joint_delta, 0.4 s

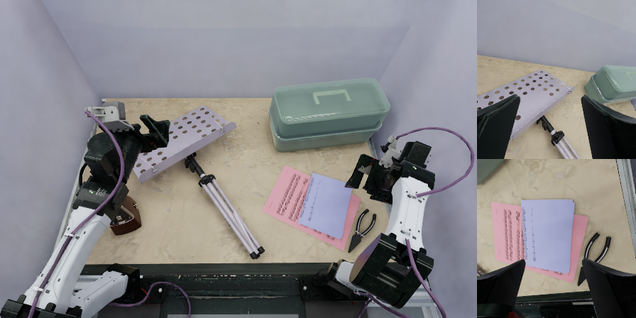R joints -31 78 65 -54 -20 -5, 264 -399 153, 48 10 -87, -31 -91 -28, 87. L joints -14 60 59 -2 -5 -20, 369 215 351, 98 -16 -8, -12 -94 33, 88. Camera -112 -15 977, 51 -1 -86, -1 -100 0

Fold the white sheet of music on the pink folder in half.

R509505518486523514501
